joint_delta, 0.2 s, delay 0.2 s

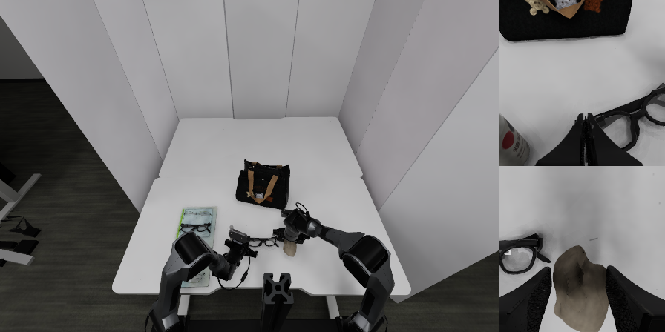R joints 33 105 -65 -11 50 51, 302 -119 72, 15 -3 -99, -15 -99 1, 52. L joints -49 114 -31 -27 -52 5, 320 59 35, 78 -37 -51, -41 -91 3, 0. Camera -126 27 973, 69 2 -72, 1 -100 -2

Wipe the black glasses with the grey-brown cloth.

R518547428505531511490 L500500500501499499500
